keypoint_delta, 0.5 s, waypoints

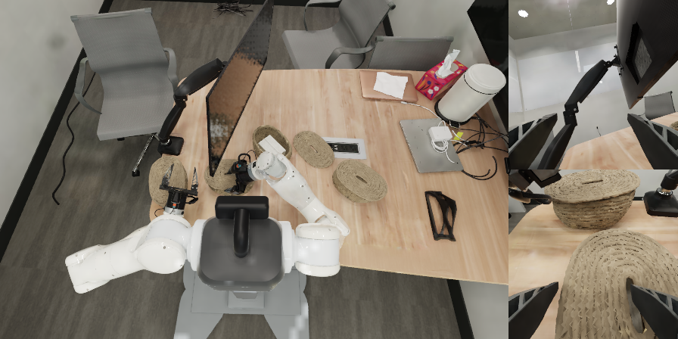R -96 1103 507, -71 70 4, 6 0 100, 79. L -271 998 517, 20 -36 91, 96 26 -11, 79. Camera 1204, 1 89 46, 100 -1 0

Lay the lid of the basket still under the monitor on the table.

R500511500502501524499501477
